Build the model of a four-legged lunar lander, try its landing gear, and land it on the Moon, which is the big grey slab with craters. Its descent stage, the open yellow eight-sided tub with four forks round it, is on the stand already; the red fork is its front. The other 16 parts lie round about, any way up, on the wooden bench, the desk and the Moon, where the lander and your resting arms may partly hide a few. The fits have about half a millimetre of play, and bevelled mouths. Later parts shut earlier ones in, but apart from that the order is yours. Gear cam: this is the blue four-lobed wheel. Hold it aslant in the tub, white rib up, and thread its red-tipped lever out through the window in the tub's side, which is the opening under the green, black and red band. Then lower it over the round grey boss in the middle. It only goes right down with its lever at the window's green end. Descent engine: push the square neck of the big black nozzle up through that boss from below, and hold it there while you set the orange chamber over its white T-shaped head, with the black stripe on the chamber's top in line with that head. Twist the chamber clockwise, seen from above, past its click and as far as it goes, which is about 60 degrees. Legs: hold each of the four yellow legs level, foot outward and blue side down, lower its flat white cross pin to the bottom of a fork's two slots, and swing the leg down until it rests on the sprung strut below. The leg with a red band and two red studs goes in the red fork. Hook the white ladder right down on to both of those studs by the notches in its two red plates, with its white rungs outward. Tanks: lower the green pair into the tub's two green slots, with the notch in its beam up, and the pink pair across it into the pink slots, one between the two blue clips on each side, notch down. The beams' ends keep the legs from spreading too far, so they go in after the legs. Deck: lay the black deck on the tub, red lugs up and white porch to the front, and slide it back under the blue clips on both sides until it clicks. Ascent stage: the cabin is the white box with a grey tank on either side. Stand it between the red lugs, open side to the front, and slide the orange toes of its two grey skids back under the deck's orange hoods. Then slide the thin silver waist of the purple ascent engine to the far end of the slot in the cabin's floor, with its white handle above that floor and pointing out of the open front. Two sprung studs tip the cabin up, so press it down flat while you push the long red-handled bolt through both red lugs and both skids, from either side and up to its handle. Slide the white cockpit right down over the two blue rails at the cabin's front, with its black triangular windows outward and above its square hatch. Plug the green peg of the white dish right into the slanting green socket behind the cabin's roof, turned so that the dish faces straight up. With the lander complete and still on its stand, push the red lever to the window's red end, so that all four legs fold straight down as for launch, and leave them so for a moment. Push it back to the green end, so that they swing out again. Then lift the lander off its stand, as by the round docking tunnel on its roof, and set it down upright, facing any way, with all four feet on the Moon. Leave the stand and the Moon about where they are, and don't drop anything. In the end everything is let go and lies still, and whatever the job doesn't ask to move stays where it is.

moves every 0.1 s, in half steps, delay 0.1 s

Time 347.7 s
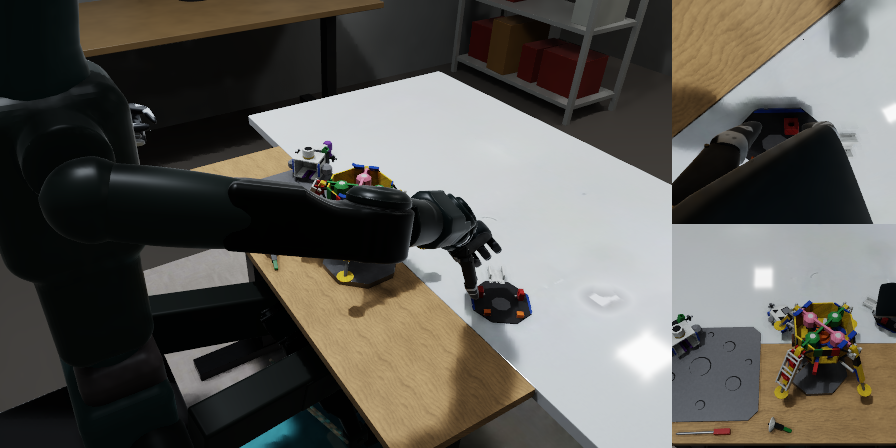C536 R568676444524597497514500599039e514600388 L408620505593487464535493593016e312627459

R501496508
R499498508
R500496506
R500498506
R500498504
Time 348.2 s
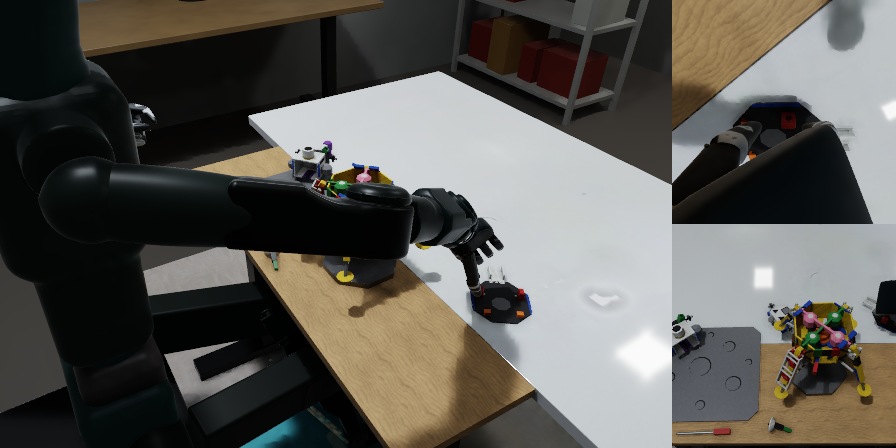C536 R569675444525597497514500599039e514599388 L408620505593487464535493593016e312627459

hold
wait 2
R502506500
R504510500500498500500
R504516500
